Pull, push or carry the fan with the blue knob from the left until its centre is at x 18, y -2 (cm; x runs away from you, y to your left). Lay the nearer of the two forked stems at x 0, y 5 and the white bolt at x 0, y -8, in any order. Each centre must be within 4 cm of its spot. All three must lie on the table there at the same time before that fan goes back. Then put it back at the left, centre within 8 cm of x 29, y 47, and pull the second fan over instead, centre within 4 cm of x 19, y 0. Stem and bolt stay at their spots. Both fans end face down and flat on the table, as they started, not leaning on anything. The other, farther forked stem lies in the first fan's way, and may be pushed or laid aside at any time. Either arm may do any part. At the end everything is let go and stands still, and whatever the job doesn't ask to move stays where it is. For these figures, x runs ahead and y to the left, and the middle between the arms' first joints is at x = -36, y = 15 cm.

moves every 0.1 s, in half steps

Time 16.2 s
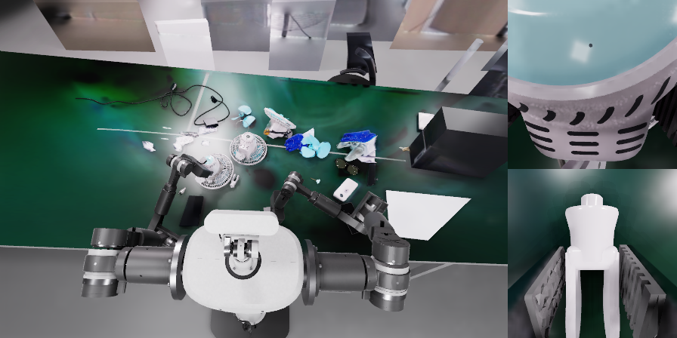C559 R524832377482598500497499600041e617777350 L439811434533587538575500434077e396796337

R501500498500500500520 L500500500500500500460
L500500500500500500460
L500500500500500500460
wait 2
R500488500 L500490500
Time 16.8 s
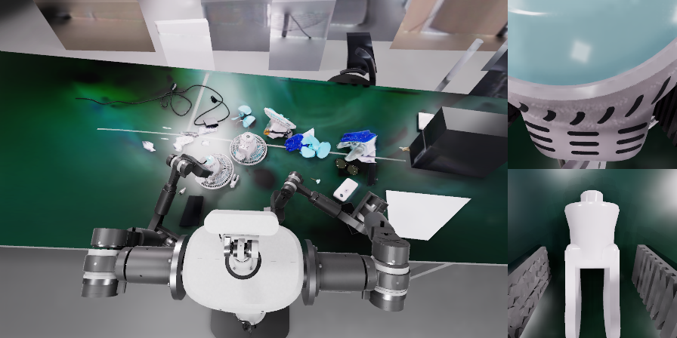C559 R524832377482598500498499600052e617777350 L439811434533587538575500434077e396795337

R500476500 L500482500
R499482502 L500486500
R498482503 L502482501
R500474500 L502478501
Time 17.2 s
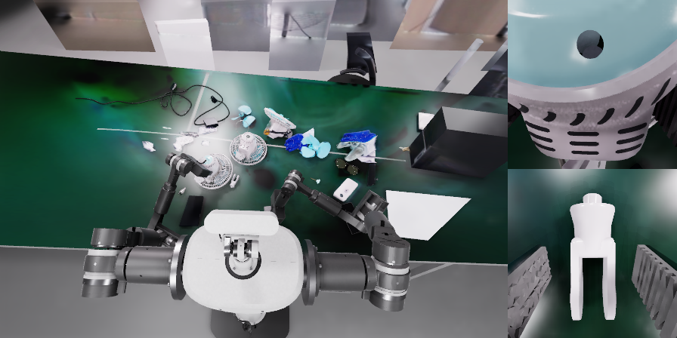C559 R525828377483598500498500600052e617776351 L438809433532587537575500434078e396795338

R499480502 L502482504
R499480502 L500482503
R499476502 L500478500
R499482502e503482517 L502482501
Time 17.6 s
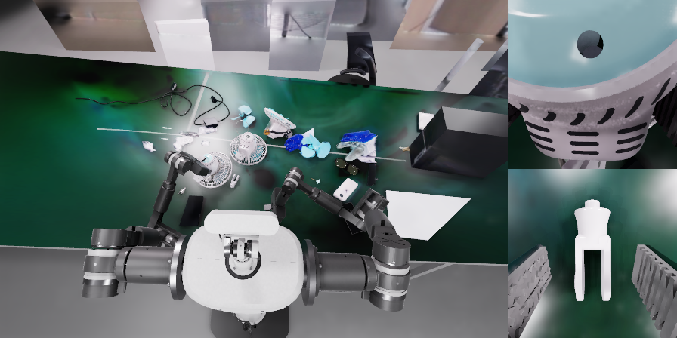C559 R524824376482598500498500600052e617774353 L438805433532587537575500434078e396794340

R499480502e504480518 L502484504
R500474503 L502478501
R500482503 L502482501
R499494502 L500492503
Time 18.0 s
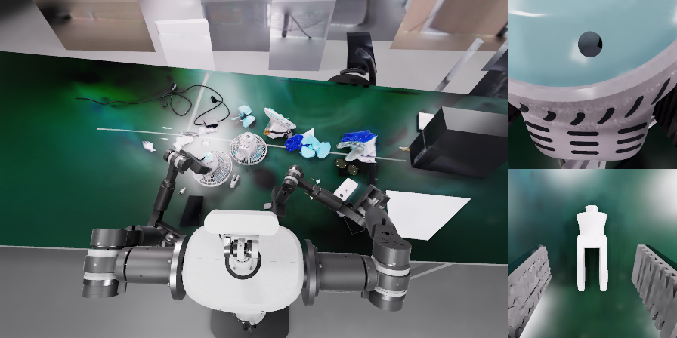C559 R524821377482598500498499600052e618771355 L438803433532587537575500434077e396793342

hold
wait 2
R560510547496522492500e531492498
R700524637491574478500e602470490
R669518612495560484500e587474490
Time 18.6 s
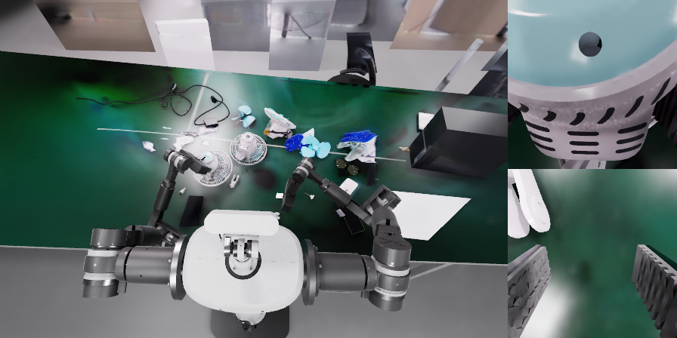C559 R545823391490600501526502597052e627769354 L438802434532587537575500434077e396793342

R721506615497570480500e603464481
R726498604496574482500e600460479
R644496561498542489500e562474486
R535498513500508497500
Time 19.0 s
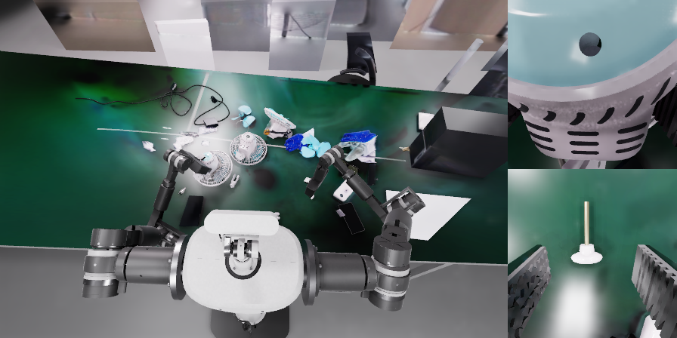C559 R577823407500600500559500581052e642763351 L438802434532587537575500434077e396793342

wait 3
R504506495
R504512491500502500500
R506516489
R506514492
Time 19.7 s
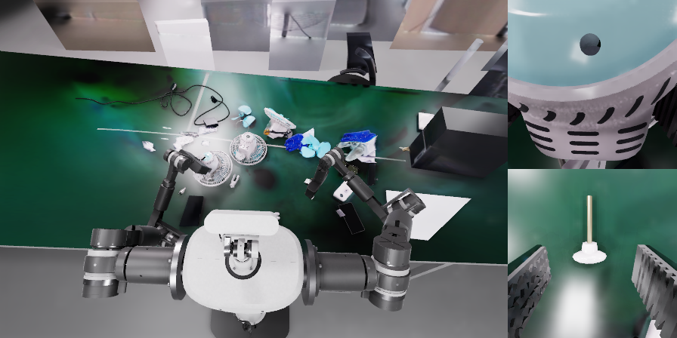C559 R578825406499600500559500581052e642764350 L438802434532587537575500434077e396793342

R505514494
R504514495
R501512496
R502510497
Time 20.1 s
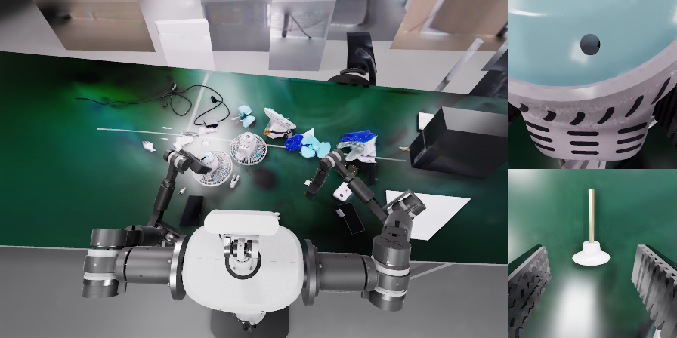C559 R578827405499600500559500581052e643765349 L438802434532587537575500434077e396793342

R502510497
R502510497
R501508498
R501506498
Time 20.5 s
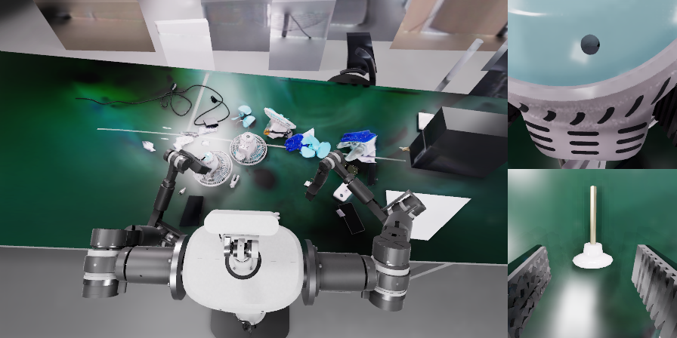C559 R578829405499600500559500581052e643765348 L438802434532587537575500434077e396793342

R501506498
R500506500
R500506500
R500506500
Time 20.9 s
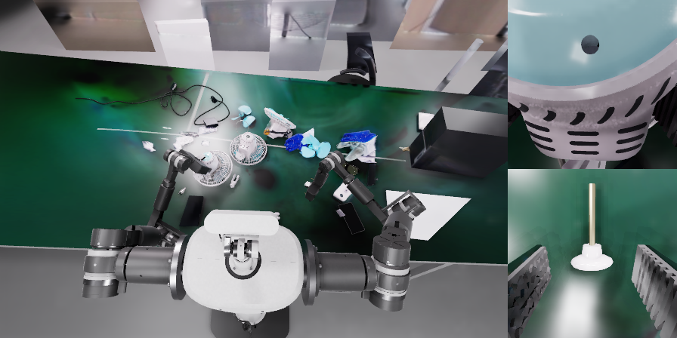C559 R578830405499600500559500581052e643766348 L438802434532587537575500434077e396793342

R501506498
R501506498
R498506499
R498506499
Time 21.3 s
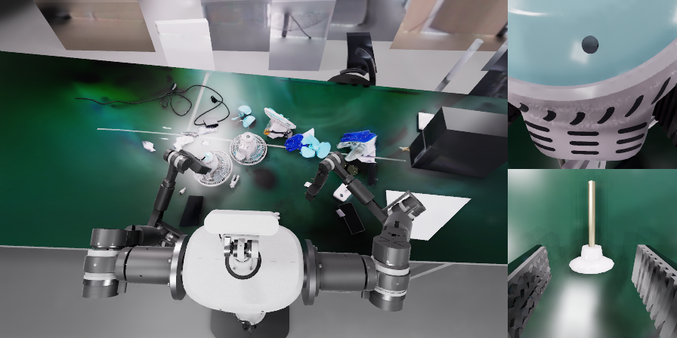C559 R578831405499600500559500581052e643766348 L438802434532587537575500434077e396793342

R500506500
R500506500
R500506500
R501506498
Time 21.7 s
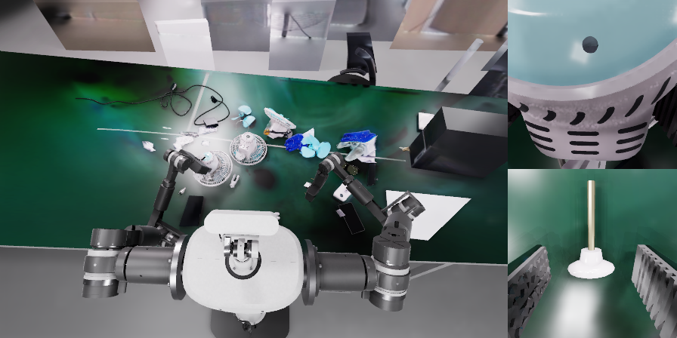C559 R578832405499600500559500581052e643766348 L438802434532587537575500434077e396793342

R501504498
hold
hold
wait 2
R500500500500502500460
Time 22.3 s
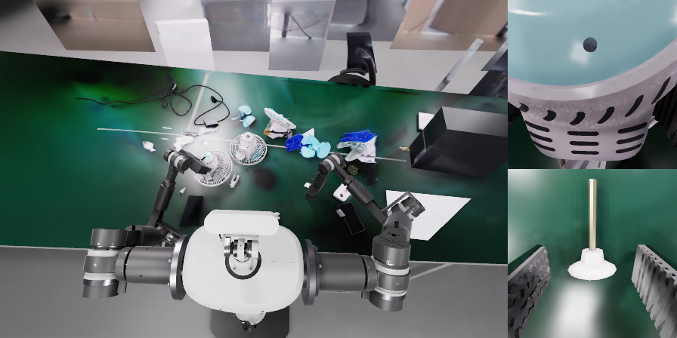C559 R578832405499600500559500581044e643767348 L438802434532587537575500434077e396793342

R500500500500502500460
R500500500500500500464
R500500500500500500472
R500500500500500500472
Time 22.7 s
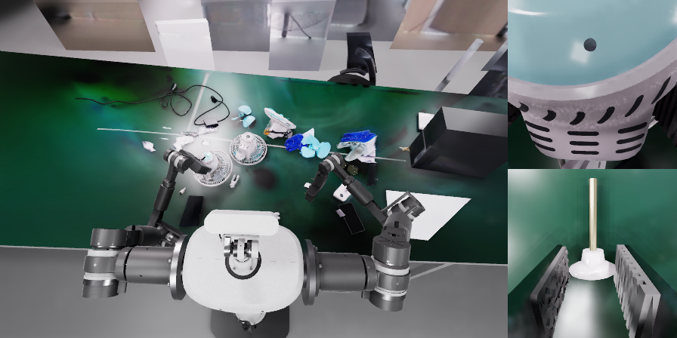C559 R578832405499600500559500581028e643767348 L438802434532587537575500434077e396793342

R500500500500500500472
R500488500
R500476500
R498484499
R500482503
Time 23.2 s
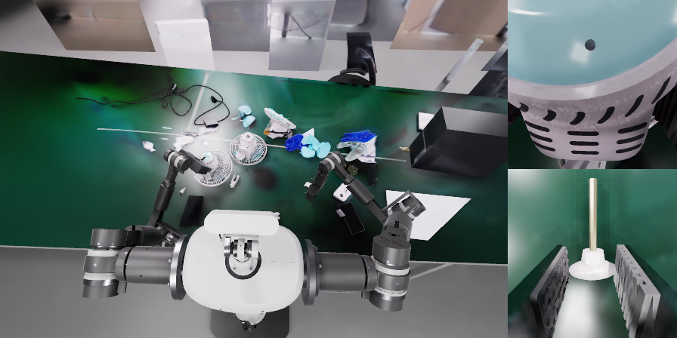C559 R578830404499600500559500581028e643766348 L438802434532587537575500434077e396793342

R500474500
R500480503
R500494503
hold
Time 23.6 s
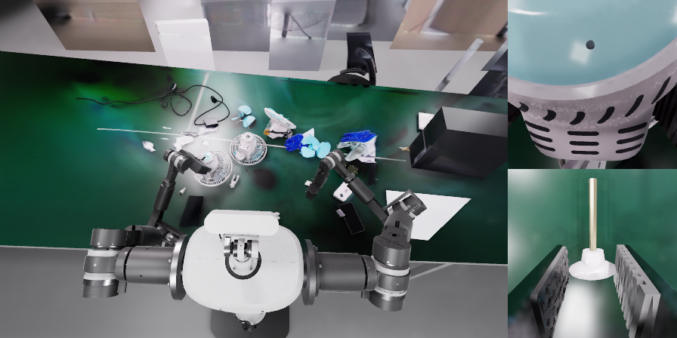C559 R578827404499600500559500581028e643765349 L438802434532587537575500434077e396793342

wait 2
R487502483e500504497
R458506439501500498490e494512491
R429510388e489522484
R418510358e487528481
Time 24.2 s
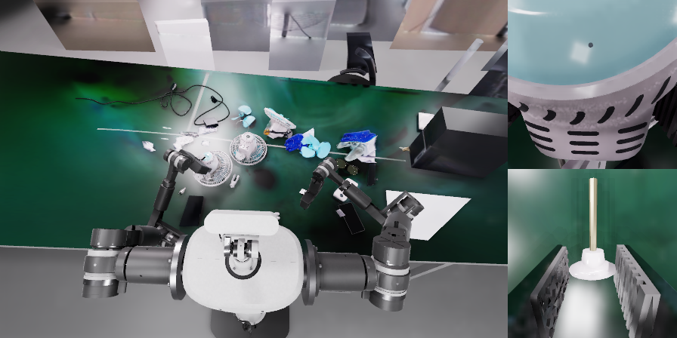C559 R569828389500600501561499579028e642767347 L438802434532587537575500434077e396793342

R429506361e487526481
R454502401e489518487
R479500457e496508495
R494500491
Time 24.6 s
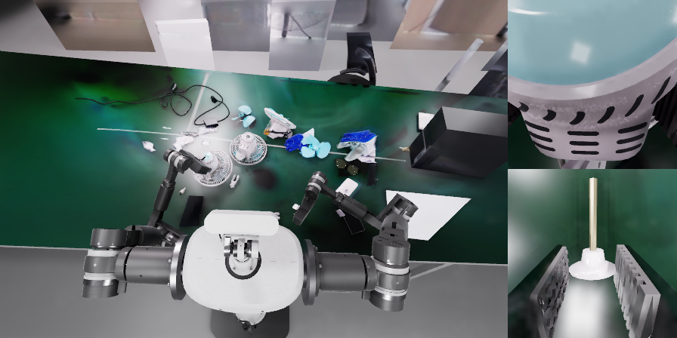C559 R561828373500600501559499581028e641770345 L438802434532587537575500434077e397793342

hold
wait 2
L502480504e513494509
L508430513502500501490e543474539
L517370517e581448569
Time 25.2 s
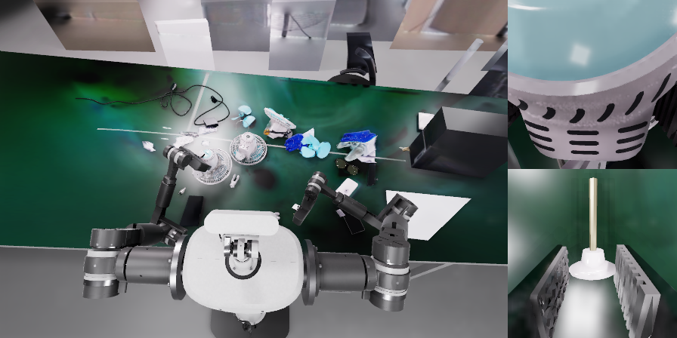C559 R561828373500600501559499581028e641770345 L439794434530588536575501434077e402789347

L528330513e603422586
L534322500504504495490e608408582
L532346487504506495490e596412566
L524398488504504495490e563438539
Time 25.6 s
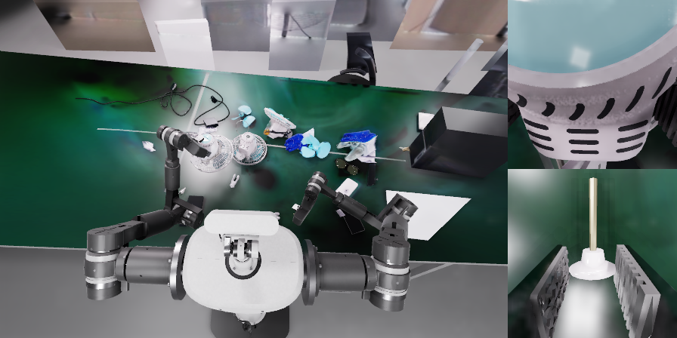C559 R561828373500600501559499581028e641770345 L443763433532587536574501433077e420774361

L515454496e528472516
L506490499
hold
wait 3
L514502505500502500490e502498501
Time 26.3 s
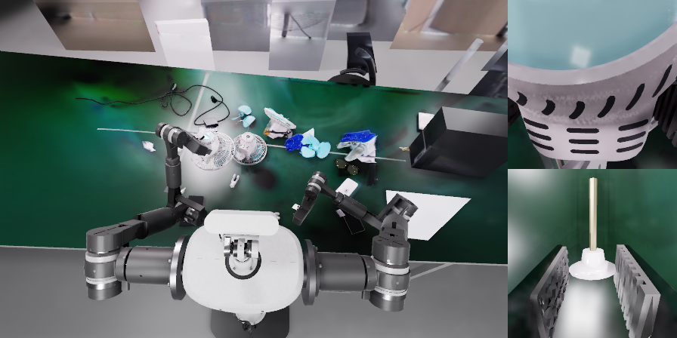C559 R561828373500600501559499581028e641770345 L445760433533587537574500432077e424771363

L555508513502508501490e504498501
L607520519503516502490e508500499
L655536515503524502490e512502497
L690556501503528502490e516502495
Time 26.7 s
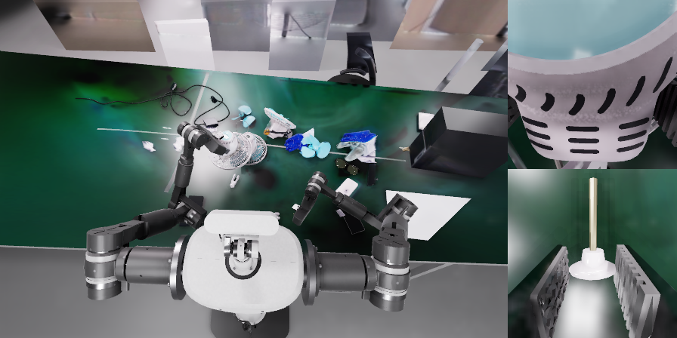C559 R560828373500600501559499581028e641770345 L470765437538586535565503424077e426771362

L709574480500530503490e520502493
L712592455498530503490e523502492
L699604435498528503490e524502491
L673608424496526502490e523504489
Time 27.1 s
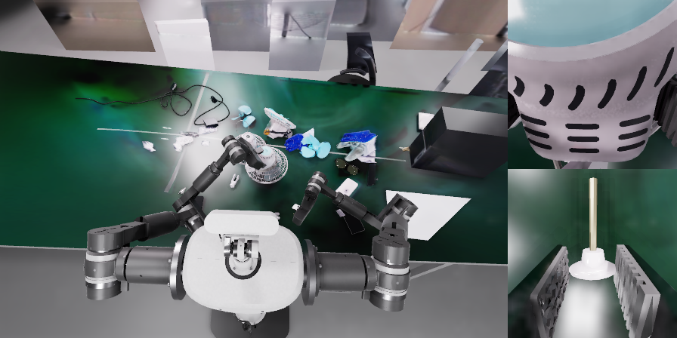C559 R560828373500600501559499581028e641770345 L513784427544586526547502412077e430771361

L639600423494520501490e520502490
L597580435496514502490e514502491
L554550458499508502490e509502494
L520520483e502502497
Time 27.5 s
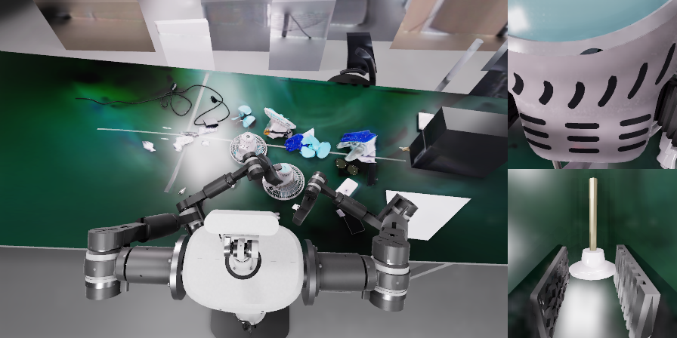C559 R561828373500600501559499581028e641770345 L531798416545587520539501408076e433772360

L504504498
hold
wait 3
R500504500 L500512500500500497490
R500506500 L500524500501500496490
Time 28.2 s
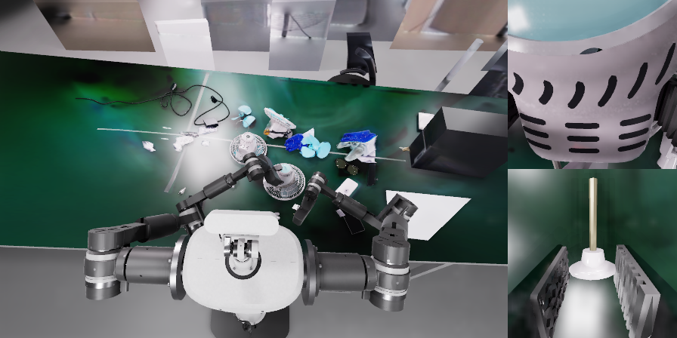C559 R561828373500600501559499581028e641770345 L532799416546586520539501408076e432772359

R500504500 L498520499e472502511
R500506500e510486507 L498518499501500498490e468500516
R500506500e510482510 L494518505504502498490
R503504502 L497520500502500497490
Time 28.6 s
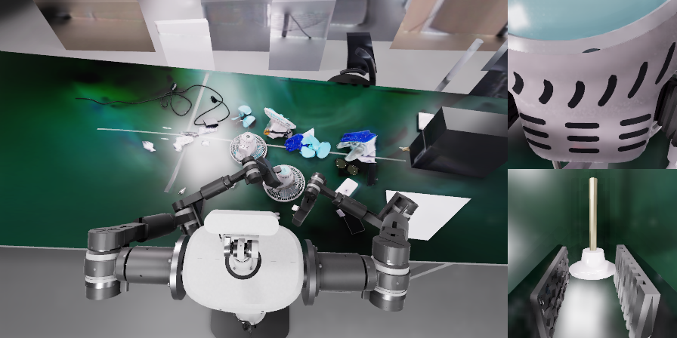C559 R560830372500600501559500581028e641769346 L532803416548585521539501408076e427774360

R502504501 L498520499
R502504501 L498518499500500497490
R502504501e508486509 L498518499501500496490e482506501
R502504501e510482510 L498516499e483506503
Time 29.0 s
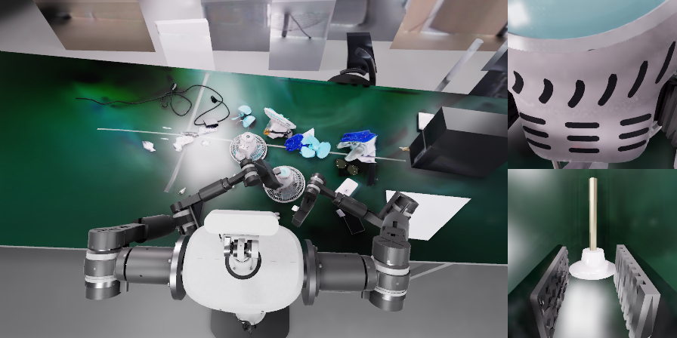C559 R560831372500600500559500581028e642768346 L532806416551583522539500408076e425776359

R503502502 L497514500
R502502501 L500512500501500498490
R500502500 L500512500
R500502500 L498512499
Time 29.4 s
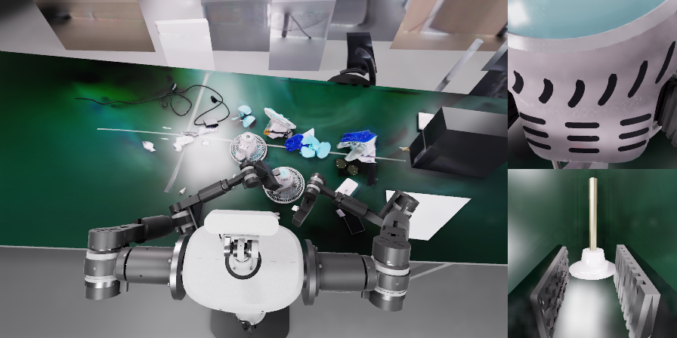C559 R560831372500600501559500581028e642767347 L532809416551583522539500408076e424777359

R500504500e507482510 L498510499501500498490
Re511480513 L498508499
R505500504 L498508499
L500506500500500497490
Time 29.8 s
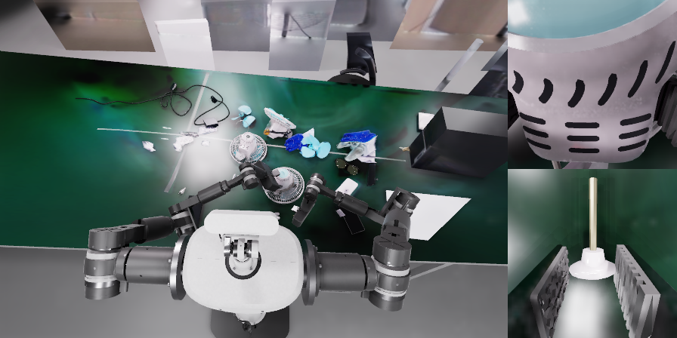C559 R560831372500600501559500581028e643764349 L531810416552582523540500408076e423778358

R500502500 L500506500
L498506499
Re507484510 L501506498
R500502500e508480513 L500506500
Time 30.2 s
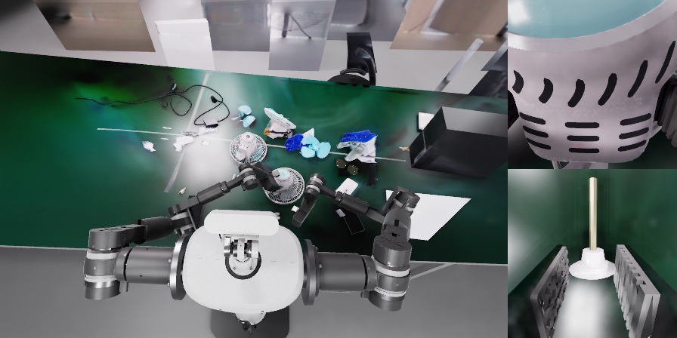C559 R560832372500600500559500581028e643763350 L532811416553582523539500408076e422779357

R502502504 L500506500
L500506500501500498490
L501506498
L498506499
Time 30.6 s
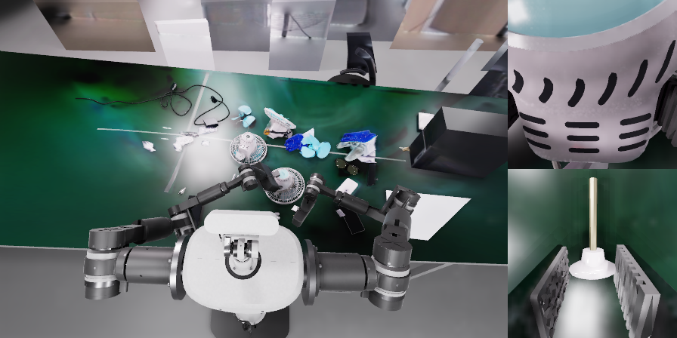C559 R560832373500600501559499581028e643762350 L532812416554581523539500408076e422779357

R500502500e506480512 L498506499
Re506480512 L500506500
L500506500501500498490
L498504499
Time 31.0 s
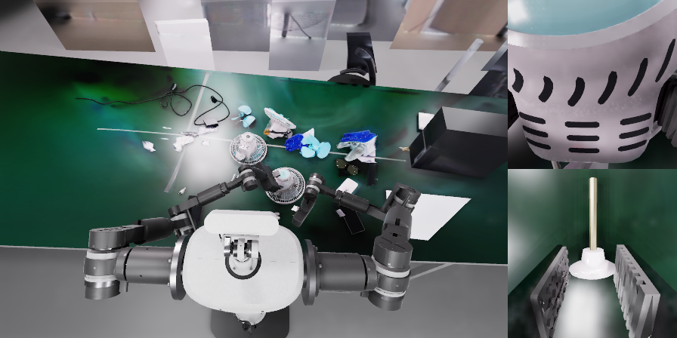C559 R560832373500600501559499581028e644760352 L532812416555580524539501408076e422780356

L497506498
hold
hold
hold
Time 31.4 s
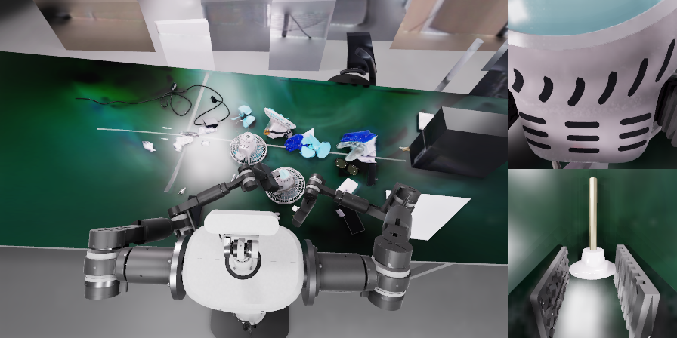C559 R560832372500600501559499581028e644760352 L532812416555580524539501408076e422780356

hold
hold
R500500500499500502524 L500498500500500500514
R500500500499500502524
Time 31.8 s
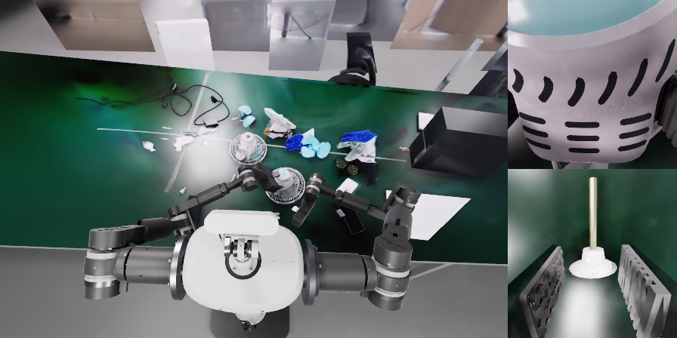C559 R560832372500600500559500581043e644760352 L532812416555580524539501408080e422780356

R502488501500500500517 L495490496
R500476500 L489482494
R499480502e504476515 L492486497
R503480502e508472516 L492486497498500503500
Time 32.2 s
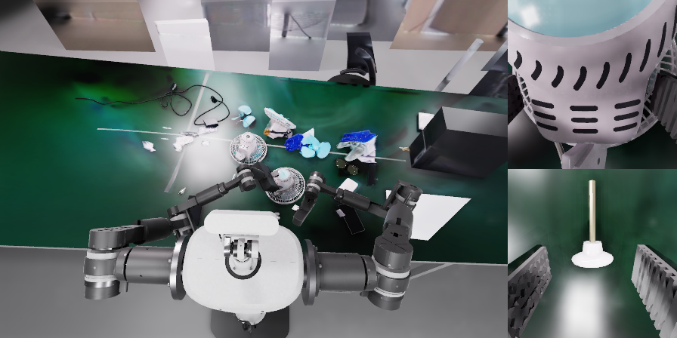C559 R561829372500600500559500580051e645757353 L530810415554581524539501408080e421780356

R508476506 L488480496
R506480505 L494480498500500503500
R509482504 L494482498498500506500
R512478507 L494476498496500509500
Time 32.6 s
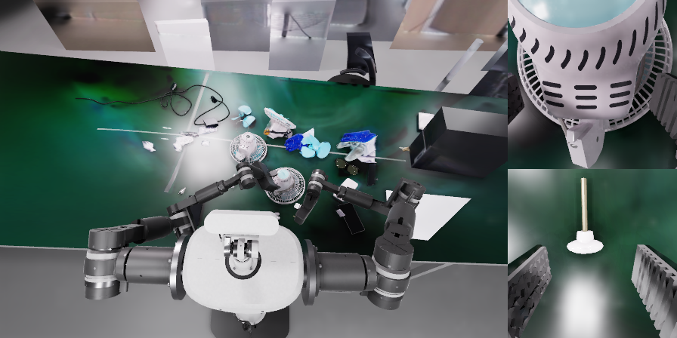C559 R563825373500600500559500580051e647753355 L528807414551583522539500408080e421778358

R510482507e513468512 L497478500498500506500
R511482506e513464512 L498476499498502506500
R516476509 L494476495497500508500
R512482507 L497478500498500506500
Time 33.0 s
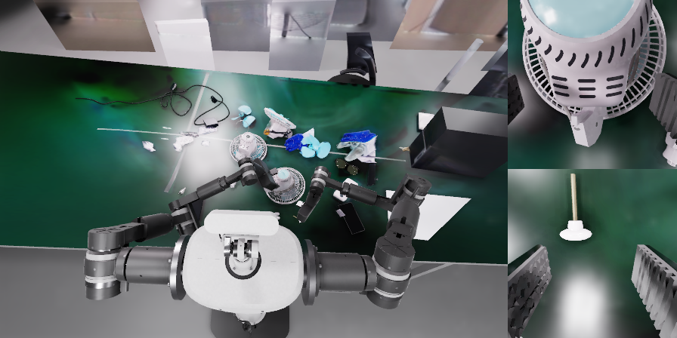C559 R565821374500600500559500580051e649748356 L527803413546587520539500408080e423774361

R505492504 L500488500
L502494501
hold
hold
L506506502
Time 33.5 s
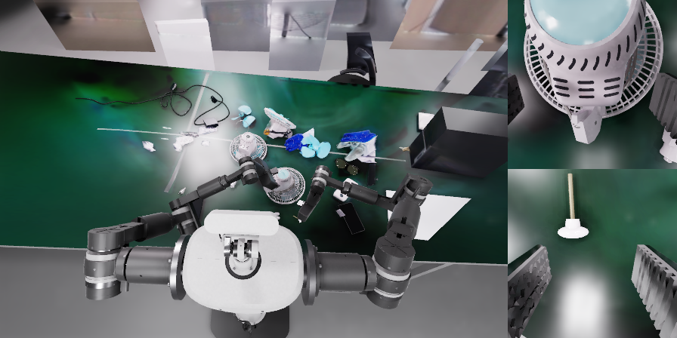C559 R565820374500600500560500580051e649748356 L527802414545587520539500408080e424773362

L509514504
L509516504
L508514503
L508514503
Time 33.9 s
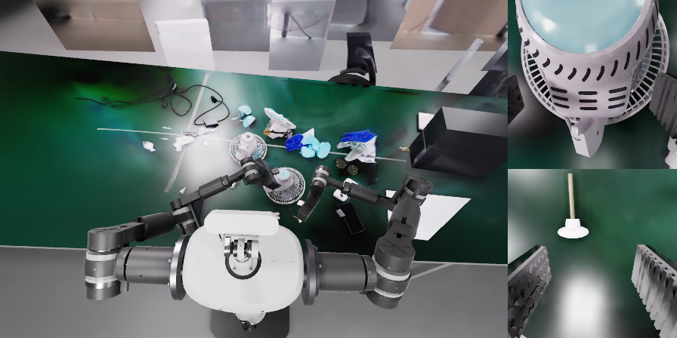C559 R565820374500600500560500580051e649748356 L529805415546587520539501408080e425773362

L508514503
L505512504
L505510504
L506510502
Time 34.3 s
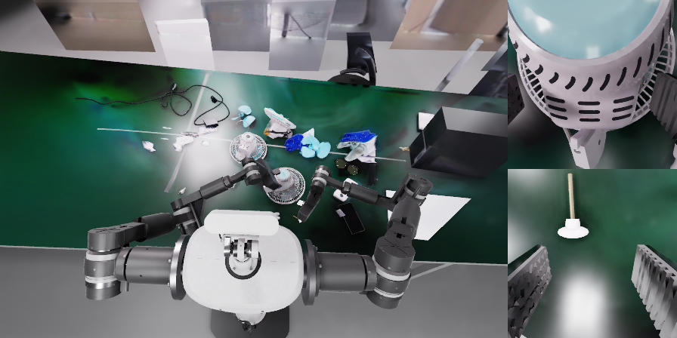C559 R565820374500600500559500580051e649748356 L530807416546587520539501408080e426773361

L504510501
L504510501
L504508501
L504506501
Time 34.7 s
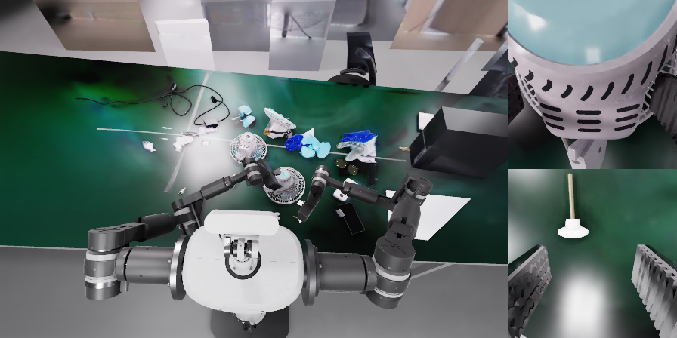C559 R565820374500600500559500580051e649748356 L531809416546587520539500408080e426773361

L502504501
L502506501
L503506500
L503506500
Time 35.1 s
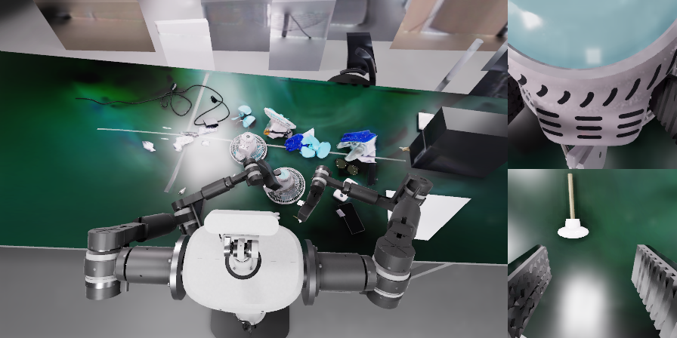C559 R565820374500600500559500580051e649748356 L531810416546587520539500408080e427773361

L502504501
L502504501
L503504500
L503504500
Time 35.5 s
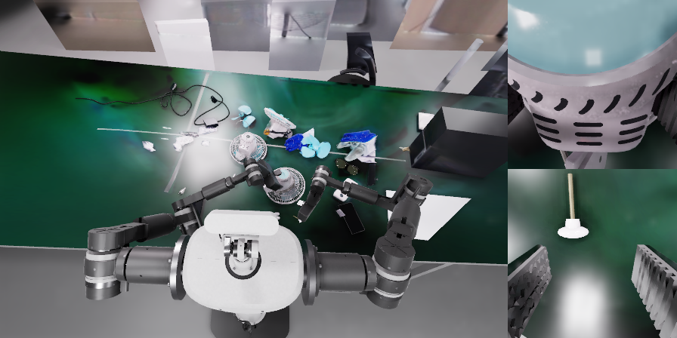C559 R565820374500600500559500580051e649748356 L532810416546587520539500408080e427773361

L503504502
L503504502
L502504501
L503504500
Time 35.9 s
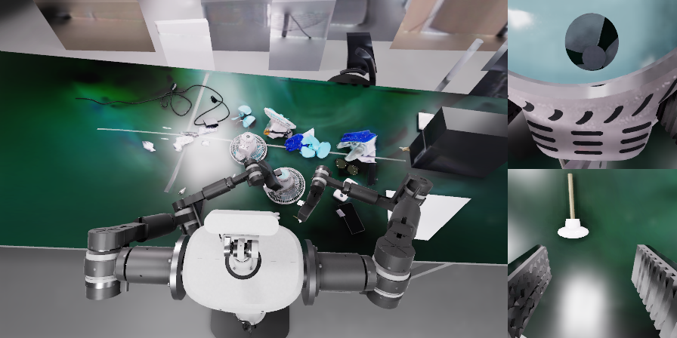C559 R565820374500600500559500580051e649748356 L532811417546587520539500408080e427773361

L502504501
hold
hold
hold
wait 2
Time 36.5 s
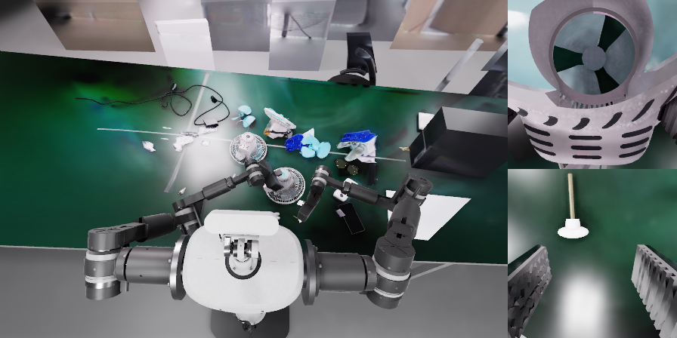C559 R565820374500600500559500580051e649748356 L533812417546587520539500408080e428773361

L500502500500500500460
L500500500500500500460
L500500500500500500460
L500500500500500500460
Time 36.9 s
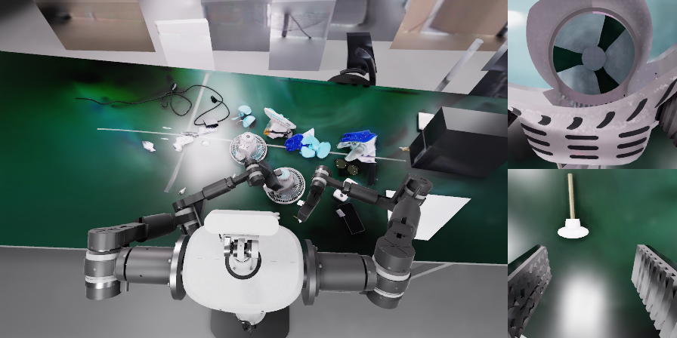C559 R565820374500600500559500580051e649748356 L533812417546587520539500408078e428773361

L500500500500500500460
L500488500
L500476500
L500480500
